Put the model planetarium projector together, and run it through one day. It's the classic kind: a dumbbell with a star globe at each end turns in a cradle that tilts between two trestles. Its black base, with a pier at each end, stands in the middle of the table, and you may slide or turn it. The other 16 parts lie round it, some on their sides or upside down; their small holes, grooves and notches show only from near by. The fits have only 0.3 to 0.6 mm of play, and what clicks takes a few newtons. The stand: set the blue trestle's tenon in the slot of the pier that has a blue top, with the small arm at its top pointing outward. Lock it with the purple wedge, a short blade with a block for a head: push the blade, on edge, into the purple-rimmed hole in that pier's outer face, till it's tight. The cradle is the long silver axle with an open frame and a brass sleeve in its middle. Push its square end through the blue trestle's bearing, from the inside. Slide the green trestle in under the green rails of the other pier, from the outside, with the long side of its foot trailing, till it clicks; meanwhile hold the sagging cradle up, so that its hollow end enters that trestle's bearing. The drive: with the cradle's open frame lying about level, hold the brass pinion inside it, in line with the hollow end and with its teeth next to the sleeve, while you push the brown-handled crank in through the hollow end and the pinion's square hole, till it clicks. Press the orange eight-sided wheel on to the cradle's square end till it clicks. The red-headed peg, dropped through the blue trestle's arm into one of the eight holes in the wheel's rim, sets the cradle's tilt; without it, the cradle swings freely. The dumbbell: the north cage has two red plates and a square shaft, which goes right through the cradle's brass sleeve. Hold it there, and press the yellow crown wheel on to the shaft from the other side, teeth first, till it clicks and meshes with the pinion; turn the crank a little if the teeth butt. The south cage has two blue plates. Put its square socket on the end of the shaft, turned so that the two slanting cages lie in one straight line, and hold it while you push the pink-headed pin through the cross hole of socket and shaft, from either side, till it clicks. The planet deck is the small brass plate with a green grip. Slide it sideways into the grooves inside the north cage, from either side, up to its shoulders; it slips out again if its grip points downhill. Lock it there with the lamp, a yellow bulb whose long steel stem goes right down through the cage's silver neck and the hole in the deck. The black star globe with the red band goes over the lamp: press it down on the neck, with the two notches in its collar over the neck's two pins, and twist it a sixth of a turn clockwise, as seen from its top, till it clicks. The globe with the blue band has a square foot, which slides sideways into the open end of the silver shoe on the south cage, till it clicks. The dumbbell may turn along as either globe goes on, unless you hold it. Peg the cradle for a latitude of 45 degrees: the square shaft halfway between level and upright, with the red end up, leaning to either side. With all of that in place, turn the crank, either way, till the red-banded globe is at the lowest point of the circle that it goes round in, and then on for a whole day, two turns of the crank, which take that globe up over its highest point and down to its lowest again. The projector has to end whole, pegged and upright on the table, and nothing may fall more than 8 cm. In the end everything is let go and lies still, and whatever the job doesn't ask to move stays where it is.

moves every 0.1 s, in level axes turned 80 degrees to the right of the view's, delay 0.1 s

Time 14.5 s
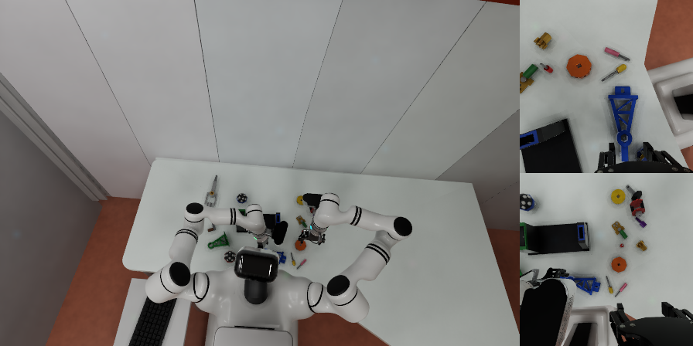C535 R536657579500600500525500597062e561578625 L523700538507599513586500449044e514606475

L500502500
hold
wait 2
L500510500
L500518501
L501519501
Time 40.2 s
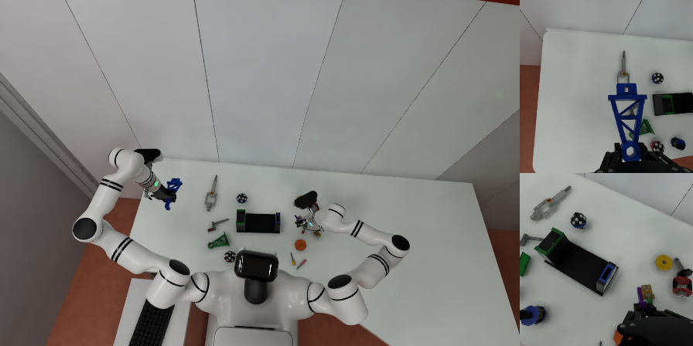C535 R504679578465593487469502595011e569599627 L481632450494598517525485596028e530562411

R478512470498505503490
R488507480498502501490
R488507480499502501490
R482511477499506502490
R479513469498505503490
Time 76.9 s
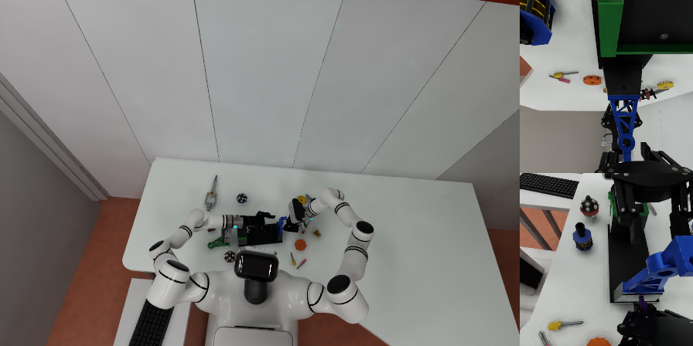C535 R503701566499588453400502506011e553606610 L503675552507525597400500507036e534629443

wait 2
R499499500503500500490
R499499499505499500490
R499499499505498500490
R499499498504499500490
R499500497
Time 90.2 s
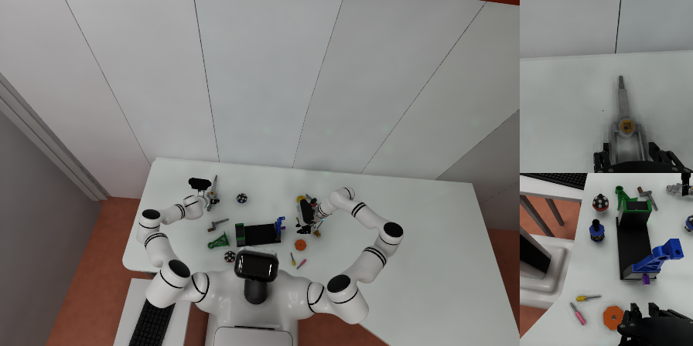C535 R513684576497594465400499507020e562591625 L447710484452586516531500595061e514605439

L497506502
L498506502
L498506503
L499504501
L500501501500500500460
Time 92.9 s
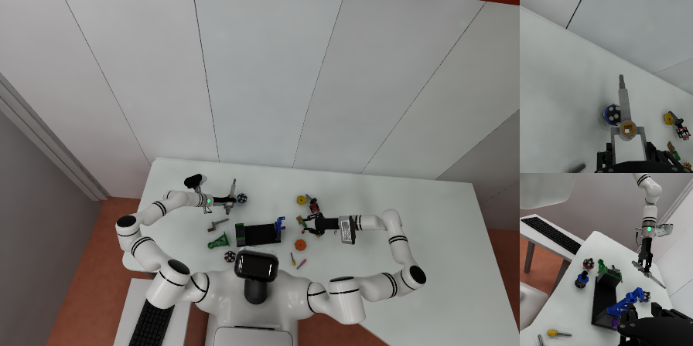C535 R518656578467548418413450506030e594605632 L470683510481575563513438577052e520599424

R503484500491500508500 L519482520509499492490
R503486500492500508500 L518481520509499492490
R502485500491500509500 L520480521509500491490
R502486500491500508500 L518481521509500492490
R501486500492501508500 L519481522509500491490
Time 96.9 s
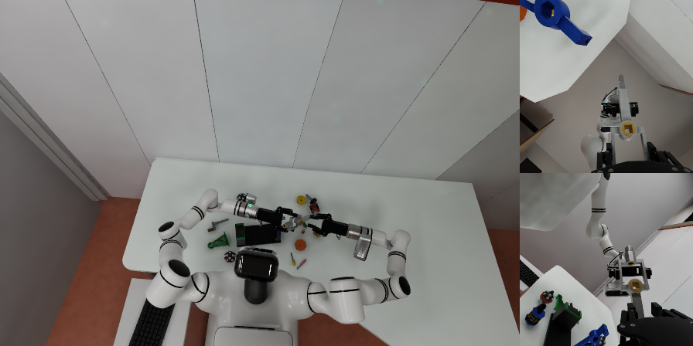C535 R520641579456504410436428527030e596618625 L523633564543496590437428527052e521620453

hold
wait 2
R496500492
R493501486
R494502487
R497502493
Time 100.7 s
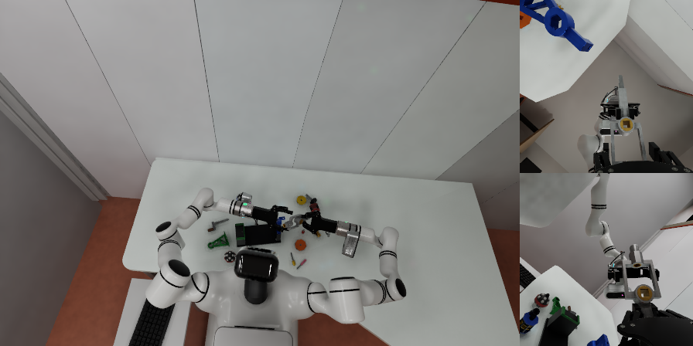C535 R516641570457505410436428527016e597621623 L521633560543496590437428527061e521620450

L495499493
L496499493
L496500493
L496500493
L498499496
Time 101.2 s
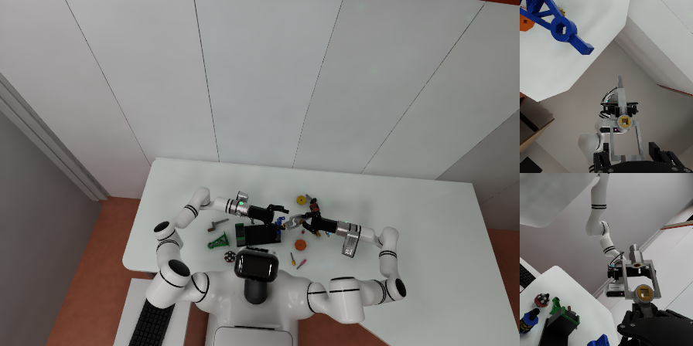C535 R516641570457505410436428527016e597621623 L519633556543496590437428527061e521619449

L499499499
hold
hold
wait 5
L499505494499499507482
L498509488499497515482
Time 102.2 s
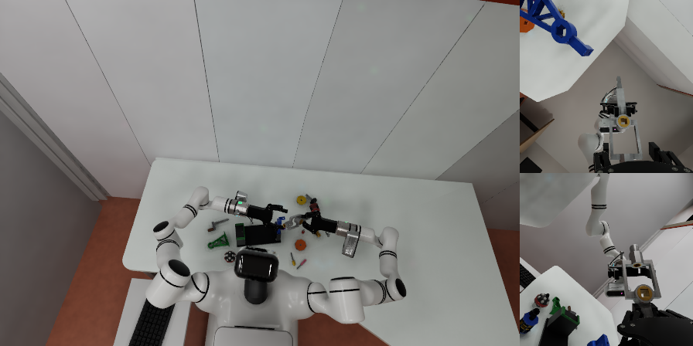C535 R516641570457505410436428527016e597621623 L519633555543497590440425527054e521619446

L496514483498497518489
L496516481497497518500
L496517480497497518500
L495519478497498518500
L495520476497499518500
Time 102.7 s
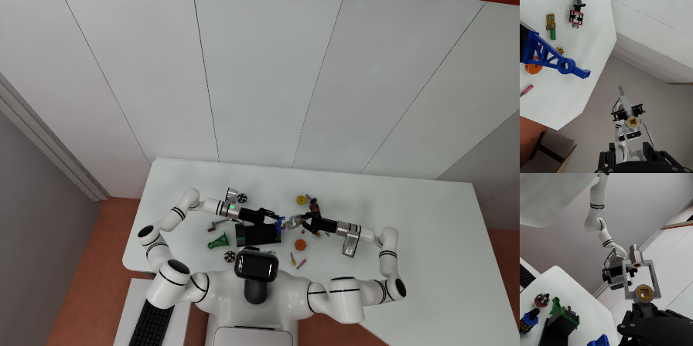C535 R516641570457505410436428527016e597621623 L518641546538514592467410527044e524617435

L495520475497499518500
L495521474496499517500
L495522473496499517500
L495522472496500518500
L495523471496501518500
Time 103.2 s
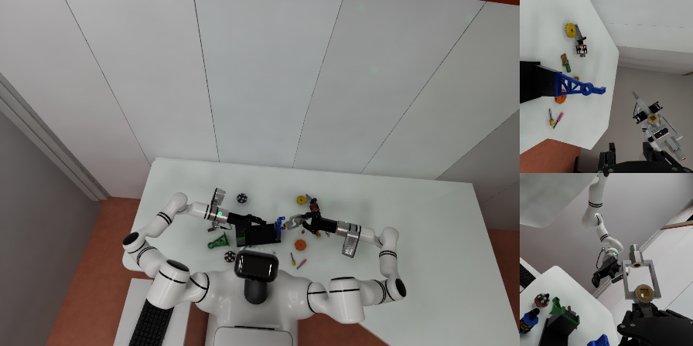C535 R516641570457505410436428527016e597621623 L516652533530530590499405532044e529614424

L495523470496502517500
L495524470495502516500
L498514482497501510500
L497514482497501510500
L496519475496503514500
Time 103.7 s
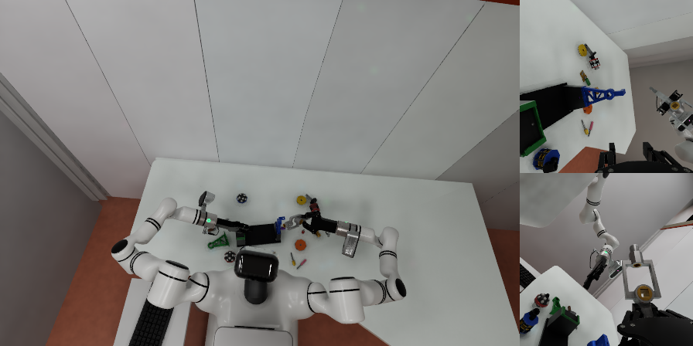C535 R516641570457505410436428527016e597621623 L514661521524542587525410537044e535612417

L497516480496501509500
L498515481496502509500
L496519475496504515500
L497515480496502510500
L498515480496502509500
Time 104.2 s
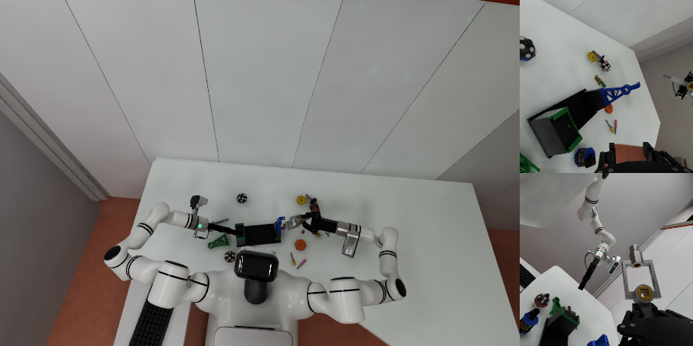C535 R516641570457505410436428527016e597621623 L512669510518553583544420541044e540611413

L496519475495504514500
L497515480496502509500
L498514481496503509500
L496519475494505513500
L498515481496503508500
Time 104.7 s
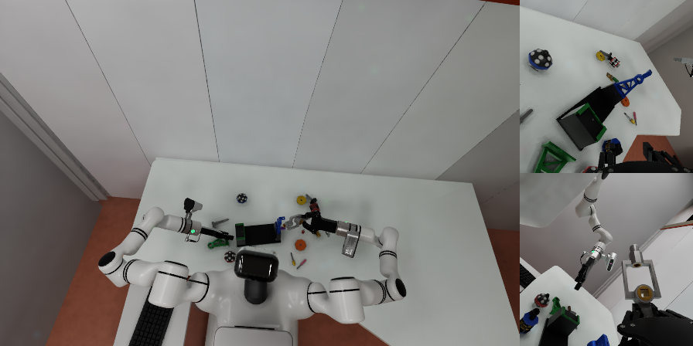C535 R516641570457505410436428527016e597621623 L511678499512562577564436542044e544610410

L498513482496503509500
L497518476494506513500
L496522471492507515500
L495521472492507515500
L497520474492507514500
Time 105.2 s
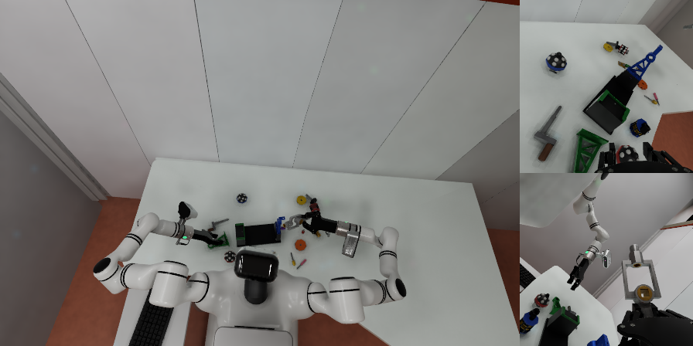C535 R516641570457505410436428527016e597621623 L509687487505572569582457539044e549609407

L497519475492507513500
L498517476492508513500
L498516478492508513500
L500510487495505507500
L500509489495505506500
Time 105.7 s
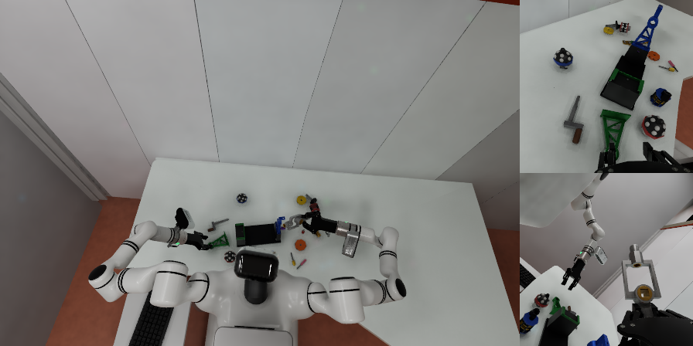C535 R516641570457505410436428527016e597621623 L507695477497580560593480532044e554607405

L499510488493506509500
L500510488494505508500
L500505493497503504500
L500505497497502502500
L500507499497503503500
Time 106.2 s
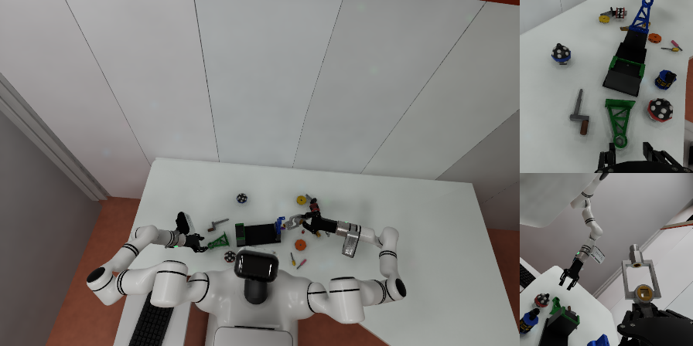C535 R516641570457505410436428527016e597621623 L507698473492584553597493525044e555607404

L499508500498503503500
L499507500498502503500
L499507499498502503500
L500507500498503503500
L501505500
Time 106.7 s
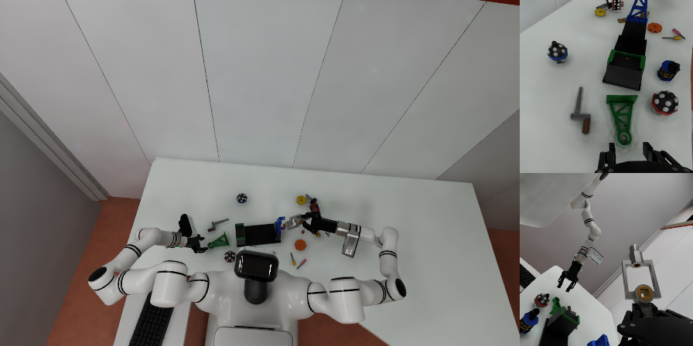C535 R516641570457505410436428527016e597621623 L506702472490586550598500521044e555608405

L501502500
hold
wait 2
L500509505
L499516510
L498516510
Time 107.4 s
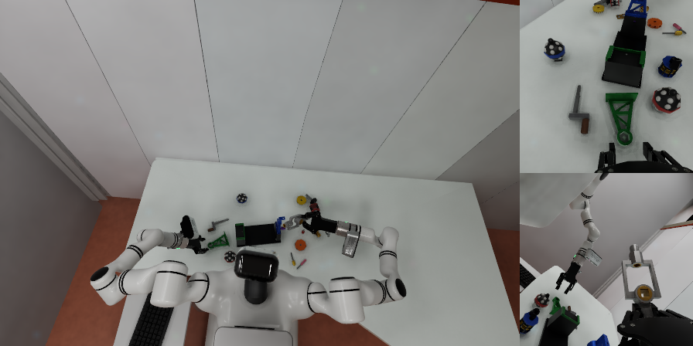C535 R516641570457505410436428527016e597621623 L506706474490586550598500520044e555610406

L498511508
L498509506
L499508505
L499507504
L499507503
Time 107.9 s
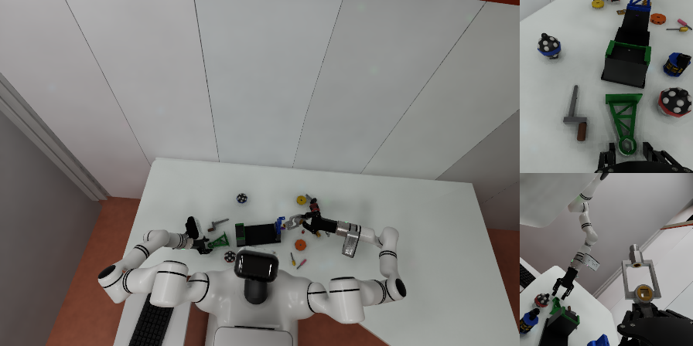C535 R516641570457505410436428527016e597621623 L505711477490586550598500520044e553614409

L499506503
L499506503
L499506503
L499504502
L500501501500499500460
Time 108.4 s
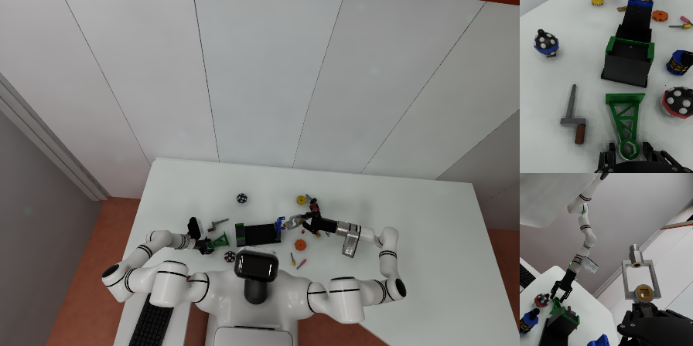C535 R516641570457505410436428527016e597621623 L505713479490586550598500520044e552616411

L500500500499499500460
L501500500500500500470
L500501499500501500473
L500501499500500499473
L500500499499500500473
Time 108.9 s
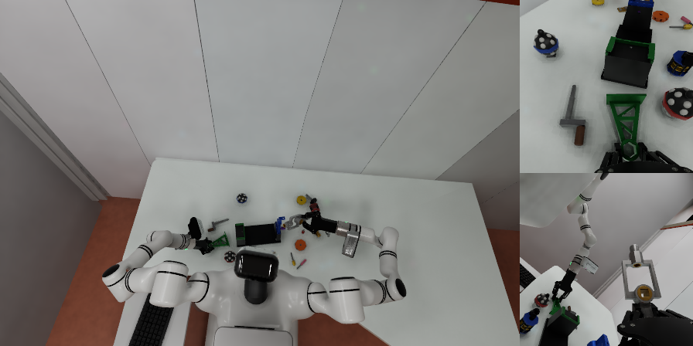C535 R516641570457505410436428527016e597621623 L505713479490586550598500520028e552616411

hold
hold
hold
hold
L500490499
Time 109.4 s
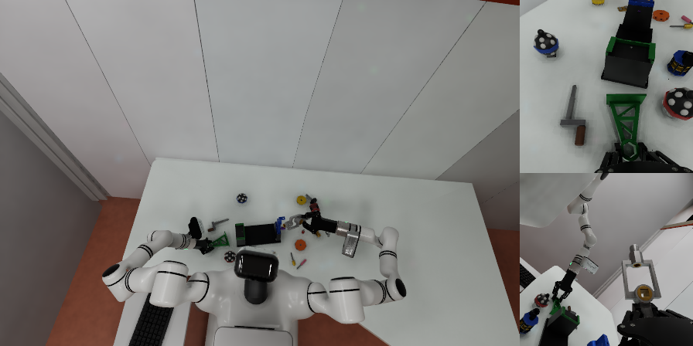C535 R516641570457505410436428527016e597621623 L505713479489586550598500520028e552616410

L500479499
L498479501502493498490
L498486500503486495490
L499492499504484494490
L497493500505484495490
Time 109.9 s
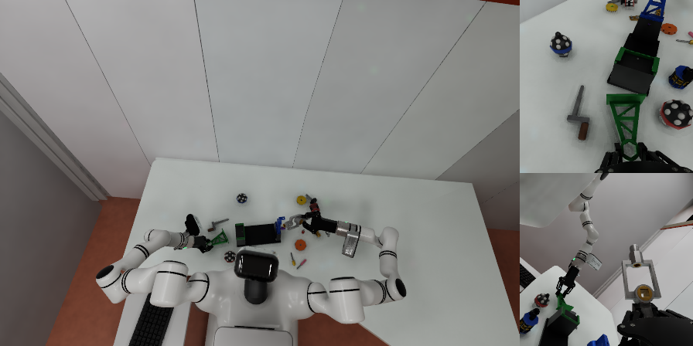C535 R516641570457505410436428527016e597621623 L505706478487585550593493536028e554613408

L498494501505483494490
L498494502505483493490
L497494502505484494490
L497495501505483494490
L497495501506483494490
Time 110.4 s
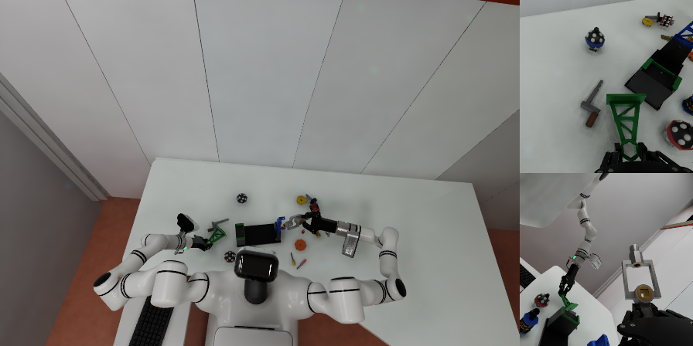C535 R516641570457505410436428527016e597621623 L504704477482583552575477563028e560613406

L497495501506484494490
L497495502506484493490
L497494502507484493490
L497494501507484494490
L498494501507483493490
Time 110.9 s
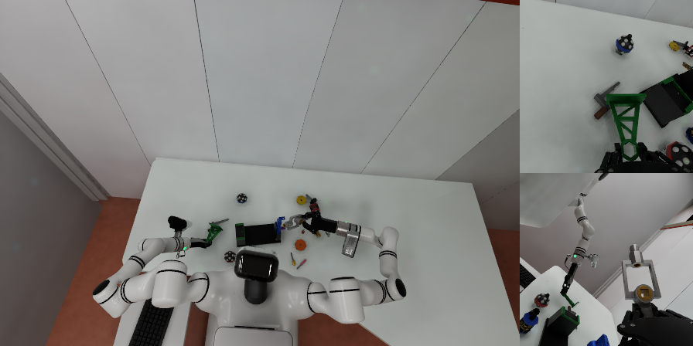C535 R516641570457505410436428527016e597621623 L503702476476581554549462578028e565614406

L497494501507484493490
L496494501507484494490
L496494501507484493490
L497494500507485493490
L497494500508484493490
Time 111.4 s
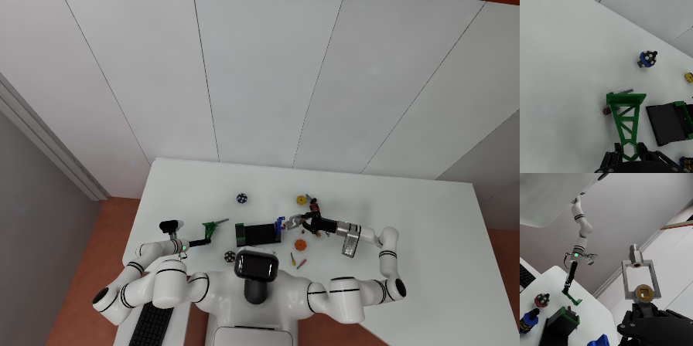C535 R516641570457505410436428527016e597621623 L502700475471578556518447583028e570614407

L497494501508484493490
L496493501508484493490
L496493501509485493490
L497494500509485493490
L497494499509484492490
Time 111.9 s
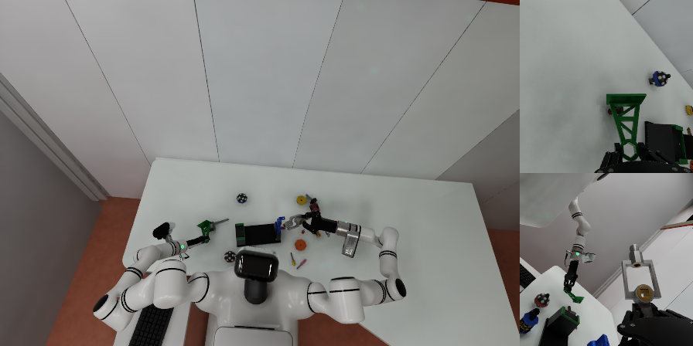C535 R516641570457505410436428527016e597621623 L502698474466574558486435575028e575615407

L496494499509485493490
L496493500509485493490
L496494499509485492490
L496493500509486493490
L496494500509485492490
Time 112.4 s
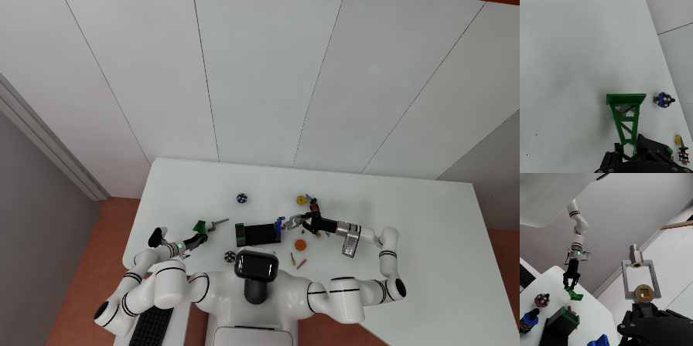C535 R516641570457505410436428527016e597621623 L501696473461571559458429557028e579615408

L497494499510485492490
L496493500510486493490
L496494499510485492490
L496494499510486492490
L496494499510486493490
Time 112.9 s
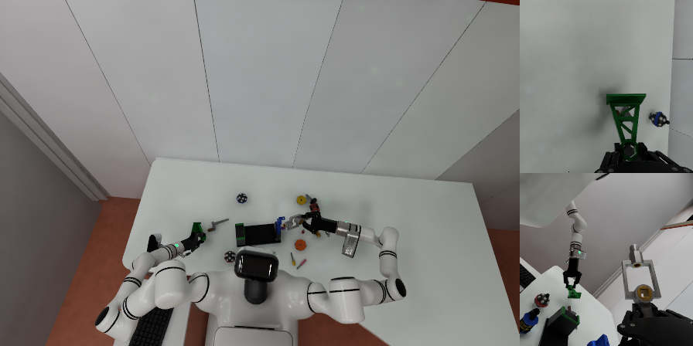C535 R516641570457505410436428527016e597621623 L500694472456567560435430530028e583616410

L496494499510486492490
L496494499511486492490
L496494498511487493490e508504506
L497495498511486492490
L497495500512486491490
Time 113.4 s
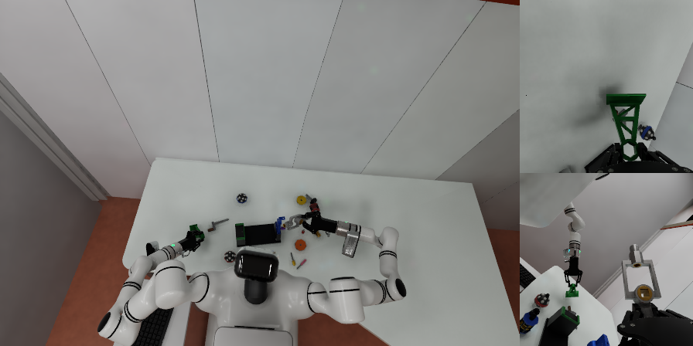C535 R516641570457505410436428527016e597621623 L499692471451563560420439498028e587616411

L496494500511487492490
L497494499511487492490
L497494499512488493490
L497495499512488492490
L497495499512487491490
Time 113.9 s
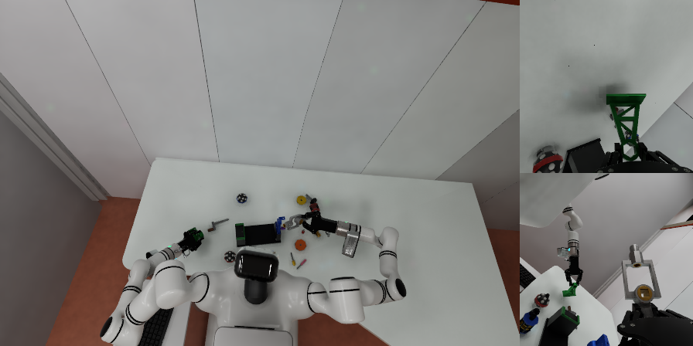C535 R516641570457505410436428527016e597621623 L498690470446558561416456468028e590617413

L497495500512488492490
L497496500513488492490
L497496499513488492490
L498496500513488492490
L498497500513488492490
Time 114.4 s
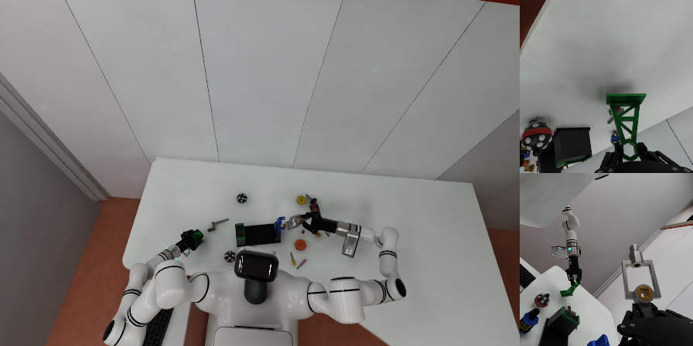C535 R516641570457505410436428527016e597621623 L497689470442554561421479442028e592618415

L498498500513489492490
L498502500509492494490
L498504500505496497490
L498505501504497498490
L497504502504497498490
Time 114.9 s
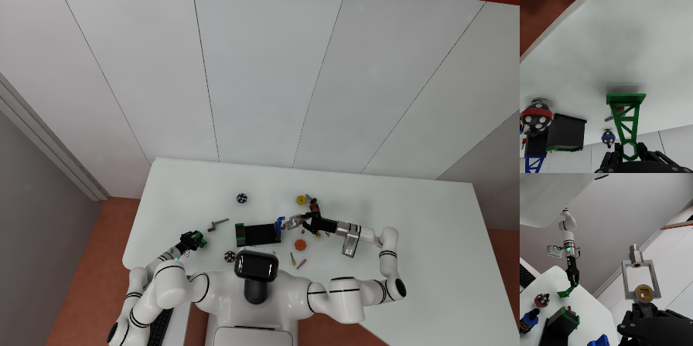C535 R516641570457505410436428527016e597621623 L497691469439551561428496431028e593620417

L497504502504497498490
L498502502504498499490
L498499502
L497498502
L497497502
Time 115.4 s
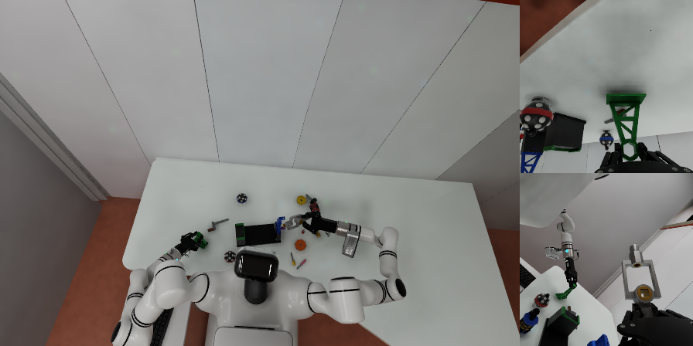C535 R516641570457505410436428527016e597621623 L497693469439550561430500429028e593622419

L498497502
L498498501
hold
hold
hold
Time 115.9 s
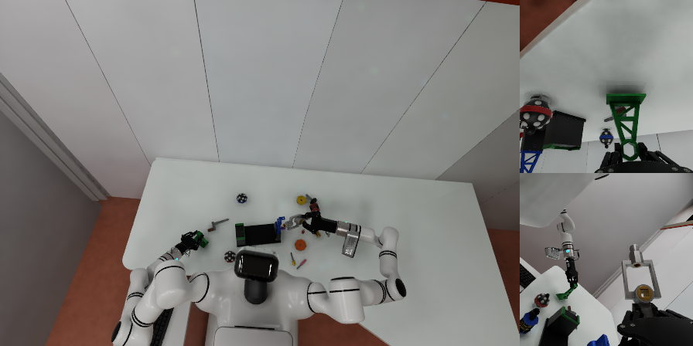C535 R516641570457505410436428527016e597621623 L497692469438550561430500429028e592622419

hold
L500503500
L500505500
L500505501
L500505501
L500504500
L500502500
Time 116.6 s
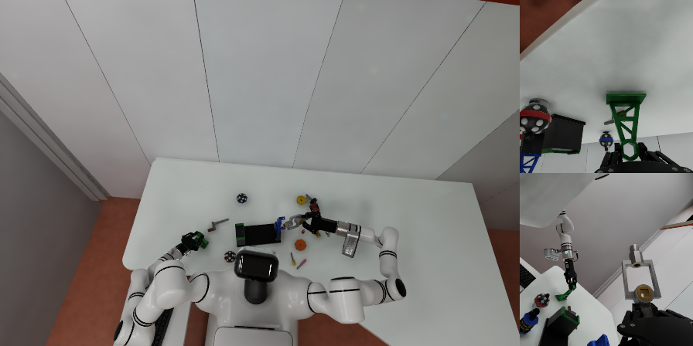C535 R516641570457505410436428527016e597621623 L497695469438550561430500429028e592623420

L500502500
L500503501
L500501501
L501501500
hold
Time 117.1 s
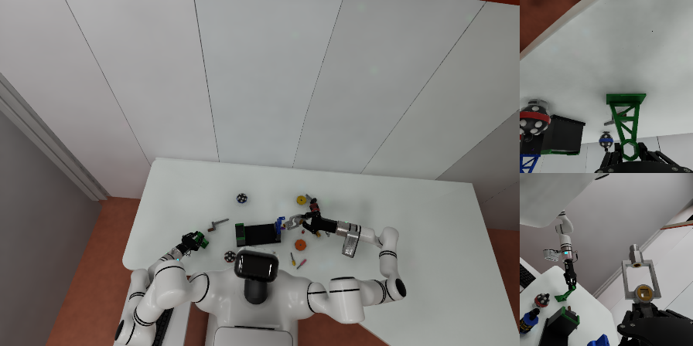C535 R516641570457505410436428527016e597621623 L496695470438549561430500429028e591624420

hold
hold
hold
L501501500500500499514
L501501500500500499511
L501501500499501500508
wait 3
L505495495
L510491490
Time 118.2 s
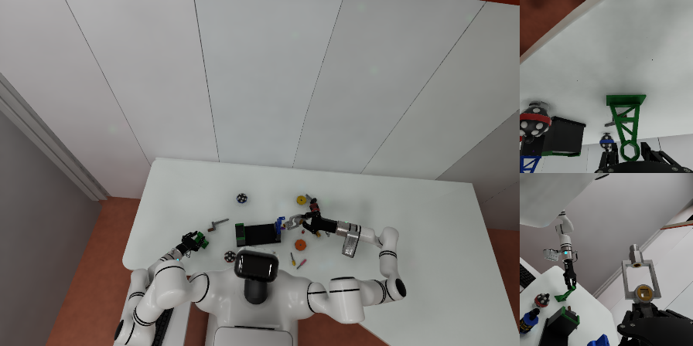C535 R516641570457505410436428527016e597621623 L497695469439550562429500430037e593622420

L520489484500496496483
L527487483500494493483
L520494488499496495490
L517498492499493492500
L520496496500489488500
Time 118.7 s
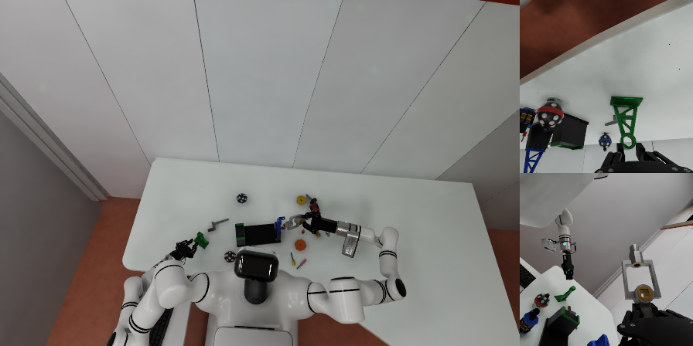C535 R516641570457505410436428527016e597621623 L507690464439555556437508423021e599612415

L522499495498488487500
L519503494497487487500
L515506495497488488500
L512508496497488490500
L506511495497488491500e434484471
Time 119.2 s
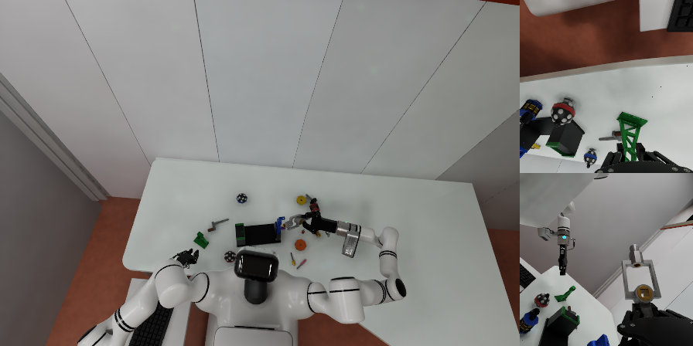C535 R516641570457505410436428527016e597621623 L516692463442570541461520410021e592599405

L503515494497486490500
L499519499498485490500
L497522504499485490500
L492522509500484491500
L490521513500484491500
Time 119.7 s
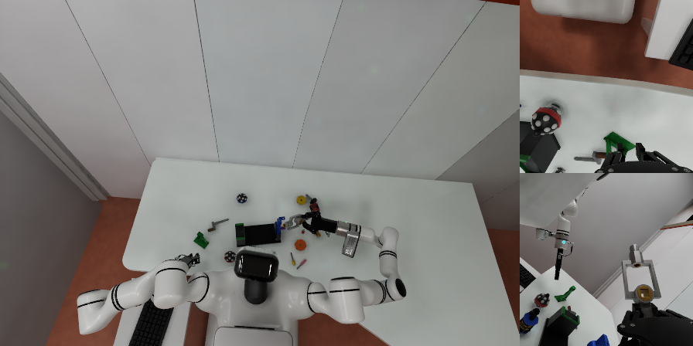C535 R516641570457505410436428527016e597621623 L516702462447582522492520402021e570604402

L490516517499484492500
L489512519498484492500
L490504521499483493500
L491499521498483494500
L494493519498483494500
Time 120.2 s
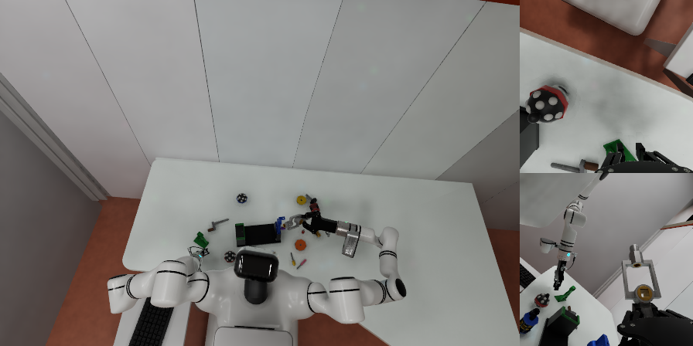C535 R516641570457505410436428527016e597621623 L511707469455589503525515404021e559623416

L495488517498483494500
L497484512498483495500e511534550
L501484509498481495500
L498485506497482496500
L495487507497483496500e495514551
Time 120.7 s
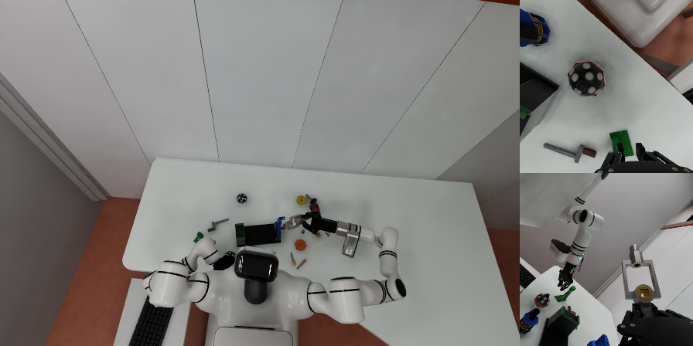C535 R516641570457505410436428527016e597621623 L508699473465592484555507417021e556637438

L494495505497487497500e501510541
L495502507499491499500
L493503504499495499500
L493502503499496499500
L494502503499496499500e500501515
